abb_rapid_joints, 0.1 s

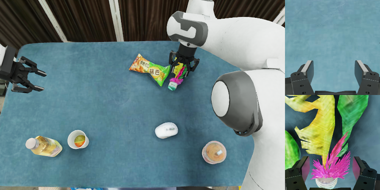R joints -1 45 7 -88 6 109 -22, 589 -162 48, -42 14 -90, -35 -94 2, 56. L joints 13 12 20 -123 -36 110 95, 464 413 190, 3 -57 -82, -100 -5 0, 54. Camera 148 -6 864, 36 2 -93, 2 -100 -2
T_ROB_R: MoveAbsJ [-1.0,45.1,6.9,-88.5,5.5,109.1,-22.1], vmax, fine, tool0;
T_ROB_R: g_MoveTo 56.1;
T_ROB_L: MoveAbsJ [12.7,11.8,20.4,-123.0,-36.1,109.8,95.3], vmax, fine, tool0;
T_ROB_L: g_MoveTo 53.7;

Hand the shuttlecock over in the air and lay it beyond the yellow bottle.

T_ROB_R: MoveAbsJ [-0.8,44.5,7.4,-93.5,5.6,114.6,-23.7], vmax, fine, tool0;
T_ROB_R: g_MoveTo 56.2;
T_ROB_L: g_MoveTo 53.6;
